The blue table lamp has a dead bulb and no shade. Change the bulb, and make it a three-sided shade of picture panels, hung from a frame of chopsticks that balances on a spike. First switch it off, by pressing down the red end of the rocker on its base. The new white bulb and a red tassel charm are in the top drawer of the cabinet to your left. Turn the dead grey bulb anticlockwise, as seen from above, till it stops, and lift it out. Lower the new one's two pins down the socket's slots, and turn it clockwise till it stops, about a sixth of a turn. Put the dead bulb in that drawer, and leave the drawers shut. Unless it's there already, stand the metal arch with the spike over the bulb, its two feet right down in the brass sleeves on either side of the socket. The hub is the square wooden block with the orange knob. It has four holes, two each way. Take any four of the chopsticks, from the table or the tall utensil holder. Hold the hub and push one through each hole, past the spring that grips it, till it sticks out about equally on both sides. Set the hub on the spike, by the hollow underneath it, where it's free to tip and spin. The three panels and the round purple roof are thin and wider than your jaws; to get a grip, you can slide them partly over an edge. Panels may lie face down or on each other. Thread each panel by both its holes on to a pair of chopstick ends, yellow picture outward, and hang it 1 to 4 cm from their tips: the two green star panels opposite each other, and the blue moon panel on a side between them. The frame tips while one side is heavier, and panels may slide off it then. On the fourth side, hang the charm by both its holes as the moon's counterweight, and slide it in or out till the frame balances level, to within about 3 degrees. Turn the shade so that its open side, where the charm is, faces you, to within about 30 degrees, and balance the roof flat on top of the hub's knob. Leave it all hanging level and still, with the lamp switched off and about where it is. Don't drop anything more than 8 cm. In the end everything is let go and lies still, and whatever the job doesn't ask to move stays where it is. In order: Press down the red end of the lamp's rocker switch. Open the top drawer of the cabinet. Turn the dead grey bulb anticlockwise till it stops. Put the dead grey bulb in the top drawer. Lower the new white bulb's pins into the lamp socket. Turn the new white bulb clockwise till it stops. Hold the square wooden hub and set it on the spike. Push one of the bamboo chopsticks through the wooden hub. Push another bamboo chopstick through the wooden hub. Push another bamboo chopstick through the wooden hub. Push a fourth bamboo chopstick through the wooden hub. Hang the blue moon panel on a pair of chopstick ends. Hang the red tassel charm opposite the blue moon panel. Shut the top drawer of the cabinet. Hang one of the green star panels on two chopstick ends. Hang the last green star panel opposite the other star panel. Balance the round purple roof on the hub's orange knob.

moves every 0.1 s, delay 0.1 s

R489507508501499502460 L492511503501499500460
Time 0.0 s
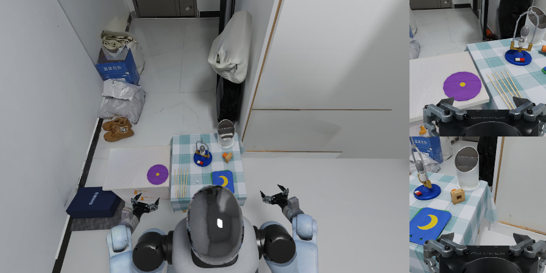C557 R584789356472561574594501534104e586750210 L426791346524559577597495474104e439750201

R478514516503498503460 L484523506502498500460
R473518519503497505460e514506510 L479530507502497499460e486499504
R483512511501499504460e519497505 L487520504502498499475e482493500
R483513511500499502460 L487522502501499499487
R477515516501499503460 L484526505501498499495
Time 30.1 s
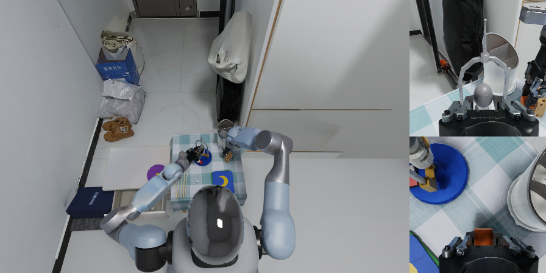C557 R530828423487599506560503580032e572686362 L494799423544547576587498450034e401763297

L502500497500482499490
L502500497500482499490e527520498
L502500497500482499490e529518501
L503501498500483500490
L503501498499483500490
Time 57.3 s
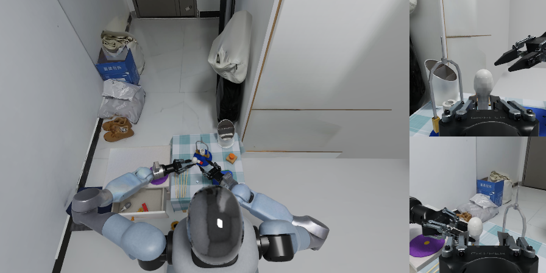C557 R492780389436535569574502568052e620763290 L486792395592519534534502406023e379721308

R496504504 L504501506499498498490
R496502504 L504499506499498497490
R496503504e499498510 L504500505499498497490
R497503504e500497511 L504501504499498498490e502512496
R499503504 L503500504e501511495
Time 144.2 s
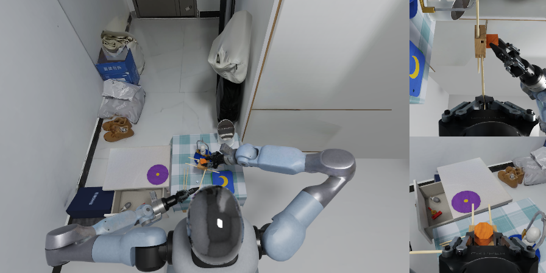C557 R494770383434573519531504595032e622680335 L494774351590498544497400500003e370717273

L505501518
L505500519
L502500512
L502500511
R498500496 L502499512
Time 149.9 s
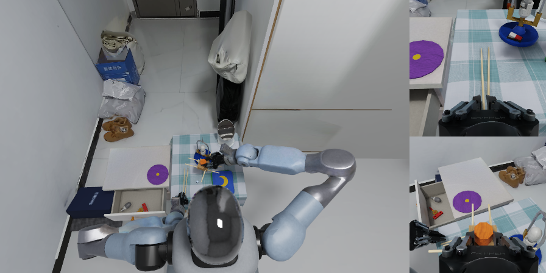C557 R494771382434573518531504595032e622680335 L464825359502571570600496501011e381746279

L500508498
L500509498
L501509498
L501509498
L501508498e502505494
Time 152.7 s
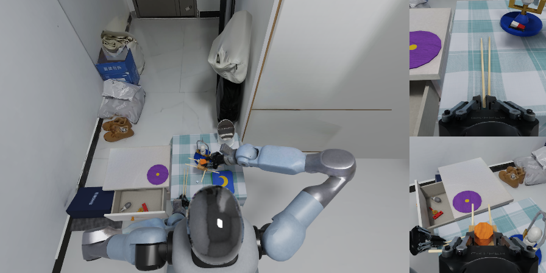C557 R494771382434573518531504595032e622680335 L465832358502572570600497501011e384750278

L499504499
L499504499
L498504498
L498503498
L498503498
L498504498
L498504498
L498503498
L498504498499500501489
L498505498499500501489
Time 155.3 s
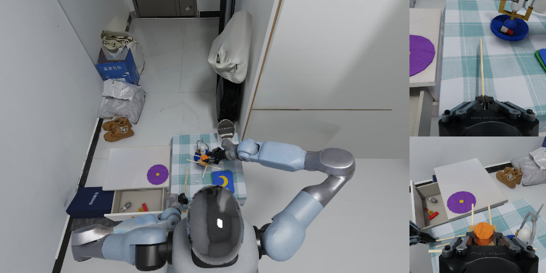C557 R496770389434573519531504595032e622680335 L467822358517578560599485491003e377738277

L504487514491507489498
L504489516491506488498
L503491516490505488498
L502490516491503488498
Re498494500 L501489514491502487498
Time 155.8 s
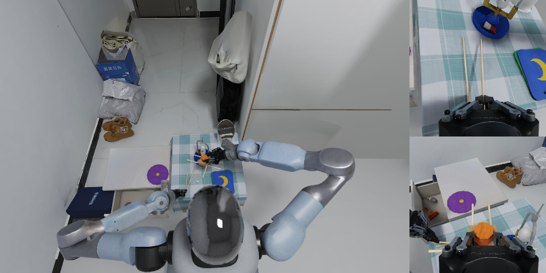C557 R496770389434573518531504595032e622680336 L473817361543581541590460485003e373727278

Re498494500 L501490511490502486498
L499488510491500487498
L497487508491499487498
L497485503491500486498
L495484501491499486498
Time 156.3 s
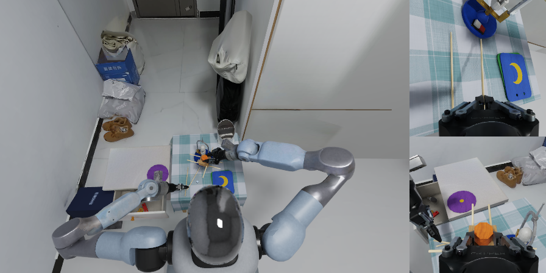C557 R496771388434573518531504595032e621679336 L476811362565572525575434492003e372723278

L494483498491498485498
L494482495492497485498
L493483491492497485498
L494484487492497485498
L494484485493495485498
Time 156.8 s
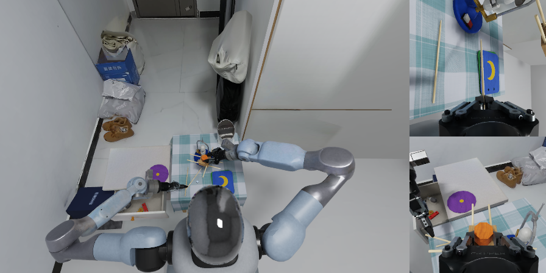C557 R496770389434573518531504595032e621678336 L475800358583552519553415505003e370718274

L494485483494495485498
L497486479495494484498
L498486479496493484498
L501485477499493484498
L504483476501492485498
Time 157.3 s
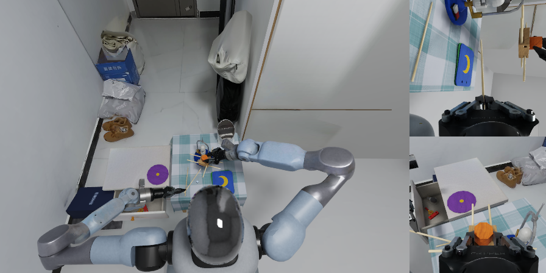C557 R496770389434573518531504595032e621678336 L474790350593526527524404513003e369710269

L506481476503492486498
L506481478504493489498
L505485483503495492498
L505487487503497494498
L504488491504497495498
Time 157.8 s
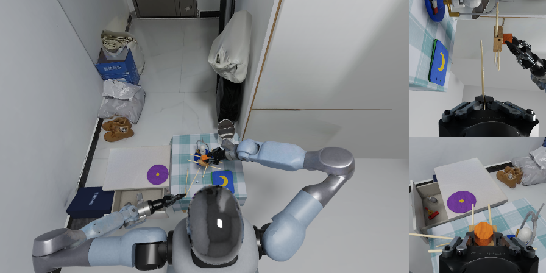C557 R496770389434573518531504595032e621678336 L477781342592507539504400507003e368705267

Re498495500 L503489492503497496498
Re498495500 L502492493502498497498
L502493494502499498498
L502494495502499499498
L502494496502499498498
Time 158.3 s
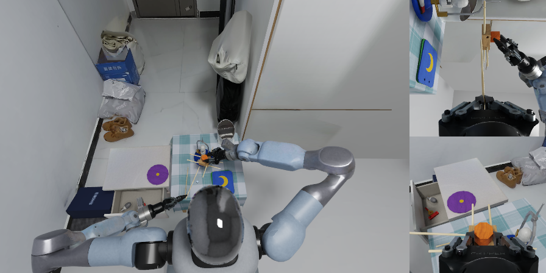C557 R496770389434573518531504595032e621677336 L478777340591500542499400502003e368704266

L502494496
L502495496501499498498
L501495497
L501498498
hold
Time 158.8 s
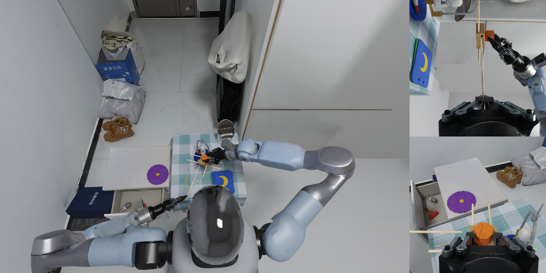C557 R496770389434573518531504595032e621677336 L478775338590497543497400501003e368704266

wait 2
R500500497
R499501495
R499501495
R500501494
R500502494
R499501494
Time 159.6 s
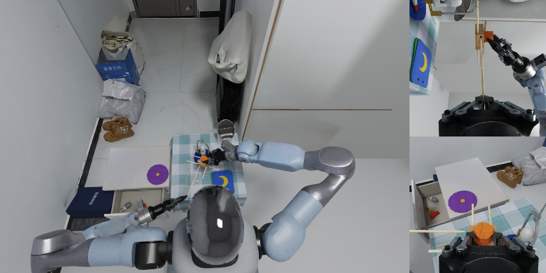C557 R495771387434573518531504595032e621677336 L479774338590497543497400501003e368704266

R500501497
hold
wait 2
R499500497
R498500494
R498500493
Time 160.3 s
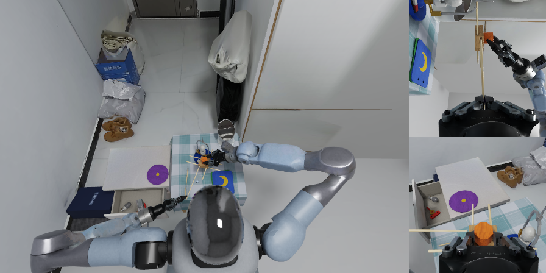C557 R495771385434573519531504595032e621677335 L479774338590497543497400501003e368704266

R498500494
R497500494
R498500494
R498500494
R499500496
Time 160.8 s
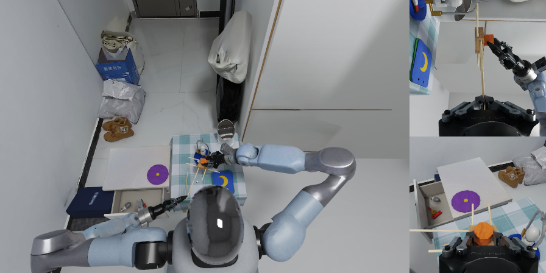C557 R494771383434573519531504595032e621677335 L479774338590497543497400501003e368704266

R499499498
hold
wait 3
L504500511
L508500522
L510500528
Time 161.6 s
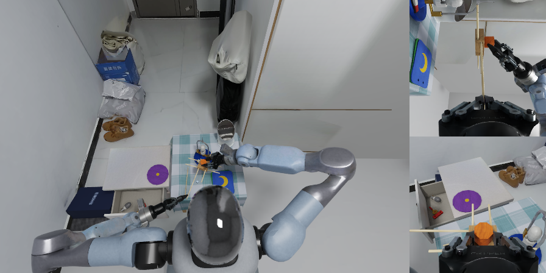C557 R494771382434573519531504595032e621678335 L480774342590498543497400501003e369707267

L510500529501499500498
L510500529
L509500528
L508500527
L507500523
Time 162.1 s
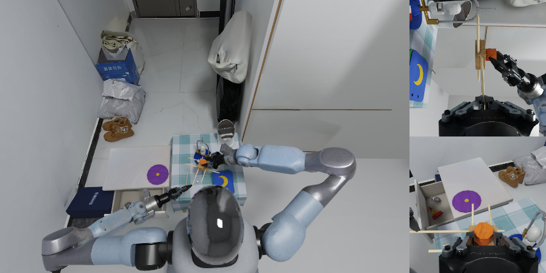C557 R494771382434573519531504595032e621678335 L485775355590497544497400501003e370716269

L505500519
L503500512
L502500510
L503500510
L503500510
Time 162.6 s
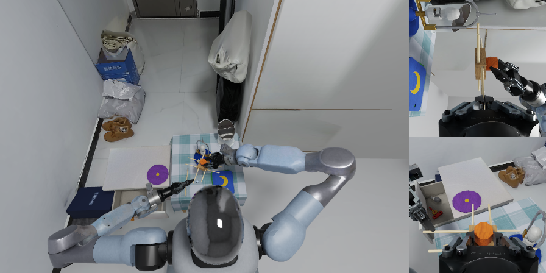C557 R494771382434573518531504595032e621677335 L487775361590497544497400501003e371721271

L502500508
L502500507
L502500507
L502500507
L502500507e502509499
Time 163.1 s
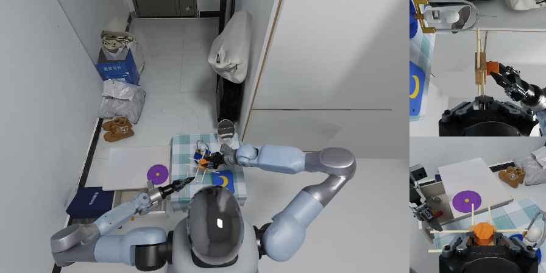C557 R494771382434573518531504595032e621677335 L488775364590497544497400501003e371724272

L501500505e502507498
L500501502
hold
hold
L500501500500499500516
L500501500500499500516
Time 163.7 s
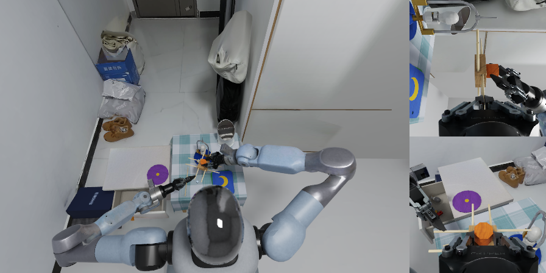C557 R494771382434573518531504595032e621677335 L488775366590497544497400500005e372726272

L500501500500500500513
hold
hold
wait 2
L494500497
L489500495
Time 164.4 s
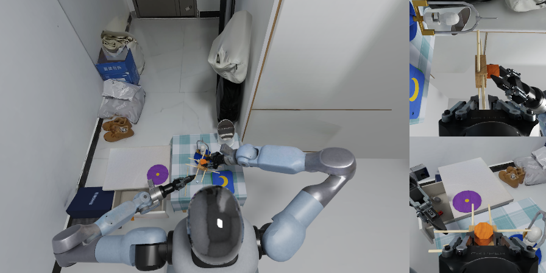C557 R494771382434573518531504595032e621677335 L488774366590496544496400500018e372725272

L481502491
L476503488
R500488501 L491514500505502506500
R500475502 L509523513510505510500
R499464509 L516520520512505510500
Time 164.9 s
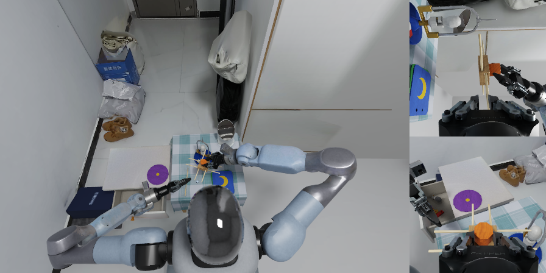C557 R494767382434573518531505595032e622676334 L484779364592500540503400493018e371723272

R499463513 L512518520512504510500
R500472513 L508513514508503508500
R500478516501495501490 L510515514509503508500
R499483517499487500490 L513519514511505511500
R500485534500485500490 L517521515512506512500
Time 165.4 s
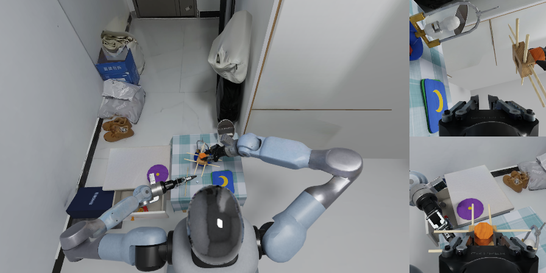C557 R493755385433573509521507598032e619671334 L490788371594510533519405474018e376734278

R500488543501484500490 L516520515512506512500
R502495547501485500490 L517520513511505511500
R502497547501486500490 L516519513511505511500
R502499535501492500490 L511512508508504508500
R502500535501492500490 L511511509507504508500
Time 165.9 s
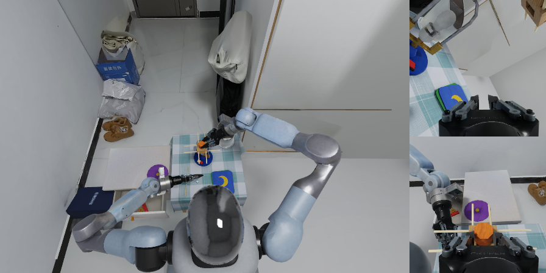C557 R492752402432573491494506600032e605671346 L498798376593523527533417454018e380742286

R501500535501486501490 L515517510509505510500
R501500534502491500490e474518522 L514511508507503507500
R504500537503492500490e472522521 L513512508507503508500
R501499536502487502490 L515518509510505511500
R500501531502491501490 L514511508507504507500
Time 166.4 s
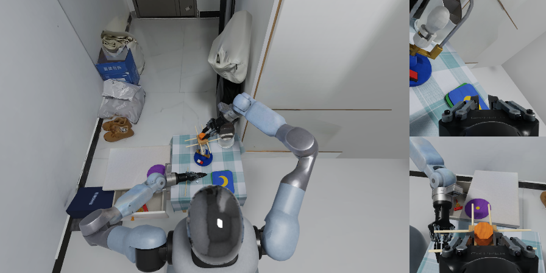C557 R492752414436572475469505595032e592678355 L505806381590535524543432440018e384746293

R503500521 L513512509507504508500
R503498508 L515519512510505512500
R500499502 L522519513511507512500
L522520513511507513500
L521520514511506513500
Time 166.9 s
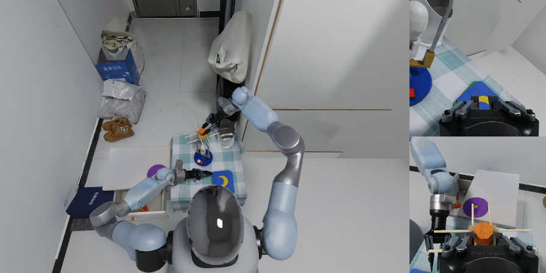C557 R493753419436573476469504595032e584682359 L512815387584549522548452426018e391749303

L523519513511506513500
L521519512510505512500
L519515511508505510500
L515512509507504509500
L512509508506503507500
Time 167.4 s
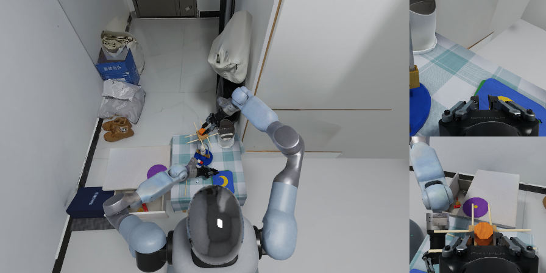C557 R493753420436573476468504595032e584682359 L522823393575562524548475416018e400752313

L511507504504502505500
L508507504503501504500
L507505503503501504500
L505504503502501503500e504494511
L505503502502501502500e503492511
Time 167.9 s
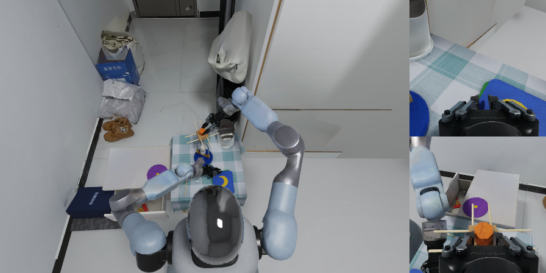C557 R493752420436573476468504595032e584681359 L526826394571565525547483413018e404753318

L503503503503501503500
Re498495499 L504504502502501503500
Re498494499 L505503502502501502500
L503502502
hold
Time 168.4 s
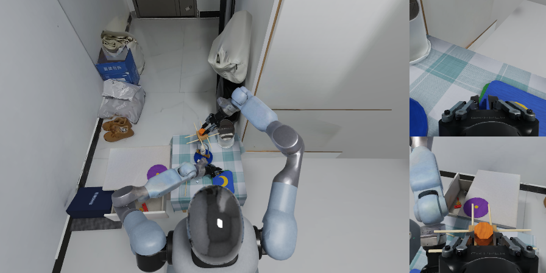C557 R493753419436573475468504595032e583681359 L528828395569567527546487412018e406751321

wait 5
R500502500
R500504501
R500506501
R500507501
R500507500
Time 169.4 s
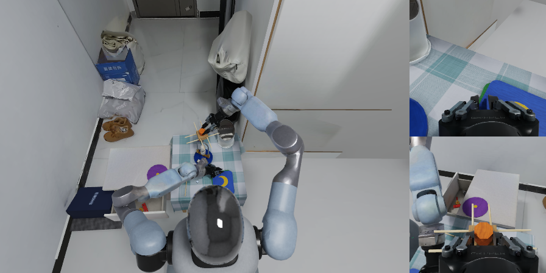C557 R492754420436573476468504595032e583681359 L528828396569567527546488412018e406751321

R500508500
R500508499
R500508499
R500508499
R501508499
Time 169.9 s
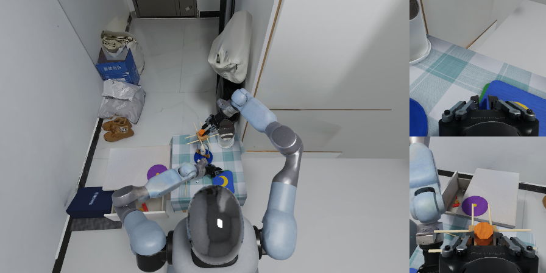C557 R492757420435572476468503595032e583683360 L528828396569567527546488412018e406751321

R501508499
R500507500
R500507500
R501508500
R501508500
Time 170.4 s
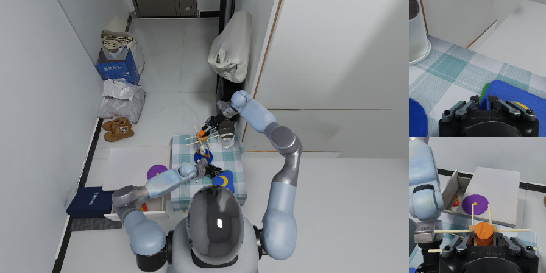C557 R492760420435572476468503595032e583684360 L528828396569567527546488412018e406751321

R501508499
R500507500
R500508499
R501508499
R501507499
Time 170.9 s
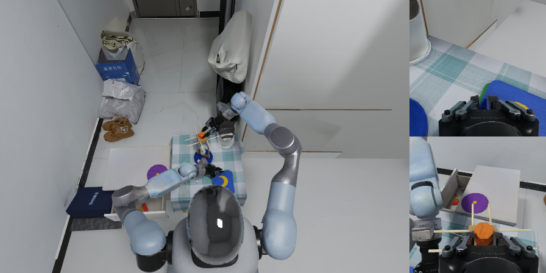C557 R492763420436572476468504595032e582685360 L528828396569567527546488412018e406751321

R501506499
R501505500
R501505500
R500506500
R500506499
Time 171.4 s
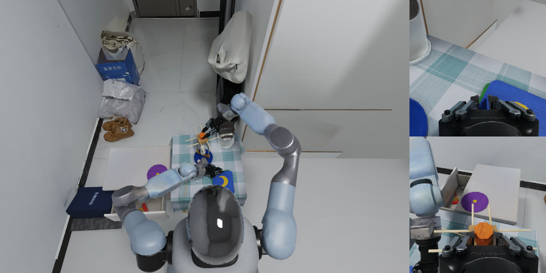C557 R492765420435572476468504595032e582686360 L528828396569567527546488412018e406751321

R501506499
R501505499
R501507499
R500500500
R500500500500500500490
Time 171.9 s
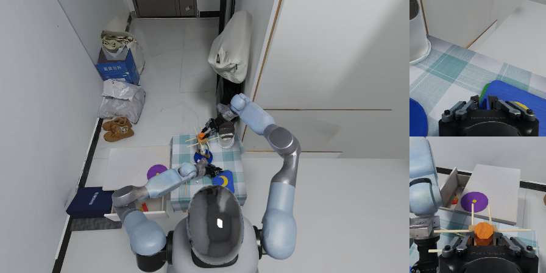C557 R492765421435572476469503595032e582687361 L528828396569567527546488412018e406751321

hold
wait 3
L499502500
L499504500
L499505499
L500505498
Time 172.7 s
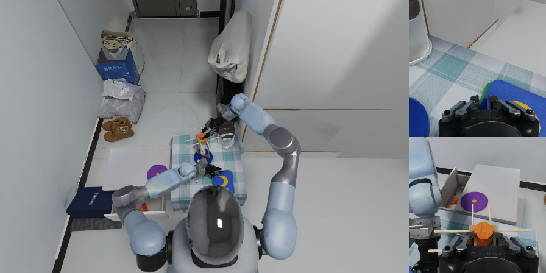C557 R492765420435572476468503595032e582687361 L528828396569567527546488412018e406751322

L501505497e501496505
L501506497e501495505
L499505500
L499505501
L498506499
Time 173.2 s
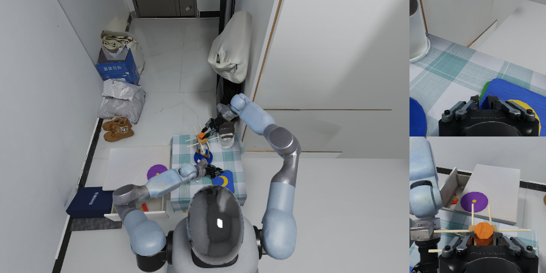C557 R492765420435572476468503595032e582687361 L529830396569567527546488412018e406750323

L500500500
L500500500500500500500
hold
hold
L499502499
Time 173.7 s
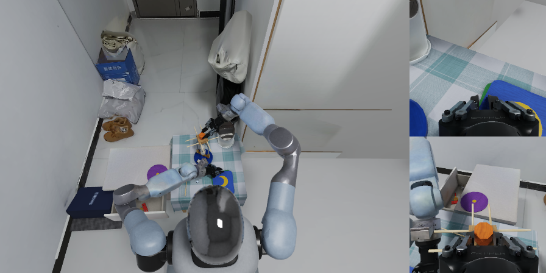C557 R492765420435572476468503595032e582687361 L529829397570566527546488412018e406750323

L499502499
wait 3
L498501495
L497502491
L498502486
L499502482
L500502478
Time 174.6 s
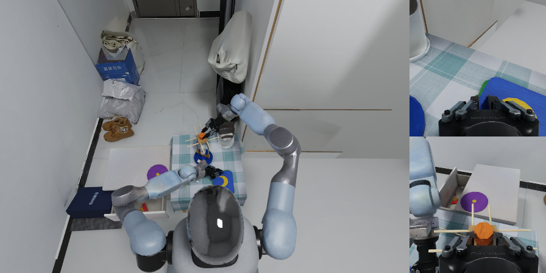C557 R492765420435572476468503595032e582687361 L528830393570566528547489412018e405751321

L501502477
L501502483
L501503485
L500502486
L500502484
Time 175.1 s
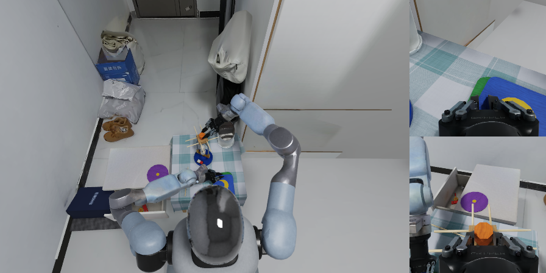C557 R492765420435572476468503595032e582687361 L528830387570566528546489412018e402751318

L500502488
L500502490e497496502
L500502491e497495502
L500502490
L500502490
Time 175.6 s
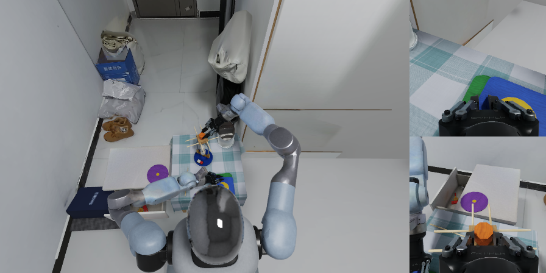C557 R492765420435572476468503595032e582687361 L528830383570566528546489412018e401750317

L500502490
L500502491
L500502494
L500502496
L500502497
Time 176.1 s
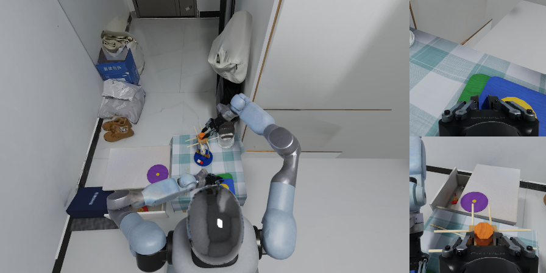C557 R492765420435572476468503595032e582687361 L529830381570566528546488412018e400750317

L500502497
L500502497
L500502497
L500502497
L500501497
L500500498
L499500498
L499500494
L500500491
L500500488
L500500487
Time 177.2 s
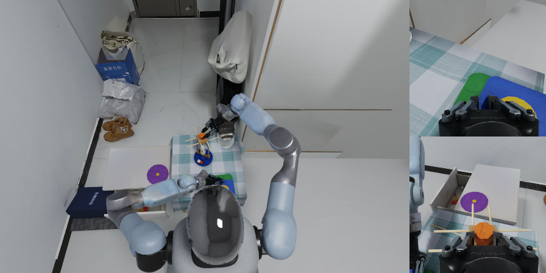C557 R492765420435572476468503595032e582687361 L529830378570566528546488412018e400750316

L500499492
L500499497
L500492501
L500486502e496491506
L498478504e494487506
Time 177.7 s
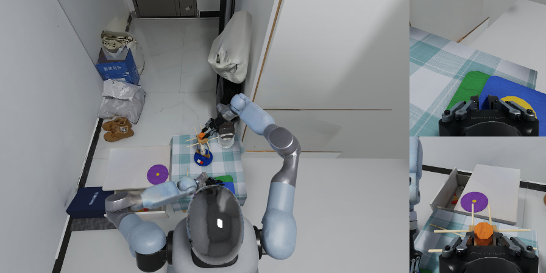C557 R492765420435572476468503595032e582687361 L529829374569567526546487412018e398749315

L497473506
L497477505509501500500
L499480505517502500500
L498486496518504501500
L498490490518504501500
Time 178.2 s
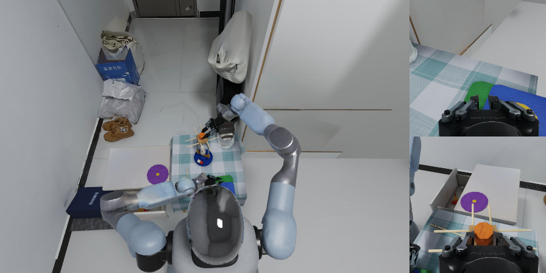C557 R492765420435572476468503595032e582687361 L526820376569563536543505410018e394746313

L496491489518504501500
L495493486517505502500
L493494486517505502500
L492495486517506502500
L489498486516506503500
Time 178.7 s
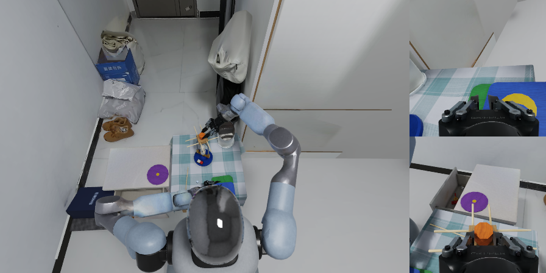C557 R492765420435572476468503595032e582687361 L523817370570552549534536413018e390744308

L487498488516506503500e489498483
L487499489517506502500e490499482
L485501490516506502500
L484504493516506503500
L482505495517506504500
